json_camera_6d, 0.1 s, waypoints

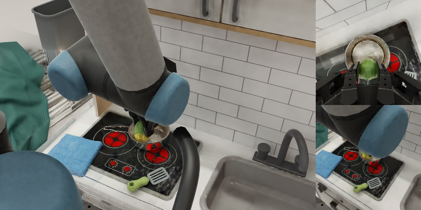R -34 47 795, 11 71 70, 66 47 -58, 31. Camera 581, 0 -79 -61
{"arm": {"position": [-0.034, 0.047, 0.795], "rotation": [0.743, -0.527, 0.412, 0.660, 0.472, -0.584], "gripper": 0.031}}

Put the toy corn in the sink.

{"arm": {"position": [-0.033, 0.029, 0.784], "rotation": [0.743, -0.530, 0.409, 0.660, 0.474, -0.583], "gripper": 0.000}}
